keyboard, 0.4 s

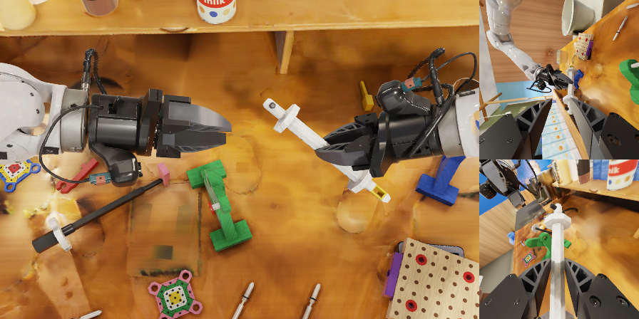R 133 584 282, -82 56 11, 37 37 85, 20. L -26 498 267, 97 26 4, -26 97 0, 40. Camera 784, 0 91 42, 100 0 0

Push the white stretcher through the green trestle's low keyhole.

R> d16 f16 w8 i9 q3 l5 x20
